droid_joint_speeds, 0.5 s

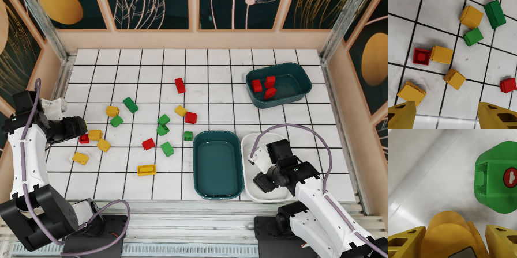R joints 20 47 23 -46 0 -27, 165 -252 47, 34 11 -93, 67 -72 16, 51. L joints 26 70 59 -57 18 6, 265 374 170, 46 -13 -88, 21 -95 25, 53. Camera -163 -23 964, 48 2 -88, 1 -100 -1

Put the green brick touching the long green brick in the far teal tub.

[-0.04, -0.05, 0.12, -0.16, -0.05, -0.07, 0.29, 0.00, 0.00, 0.00, 0.00, 0.00, 0.00, 0.42]
